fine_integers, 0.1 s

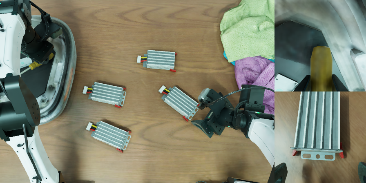R 262 -192 37, 35 53 -77, 81 -59 -4, 83. L 423 325 111, 1 -1 -100, -53 -85 1, 23. Camera 30 27 906, 33 -1 -94, 0 -100 1
26196,-19231,3658,-23934,-11949,-8387,8333,42323,32503,11131,30098,-8591,183,2342

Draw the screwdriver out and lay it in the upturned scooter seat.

26199,-19235,3678,-23940,-11953,-8393,8414,42412,32744,10897,30103,-8558,-119,1714
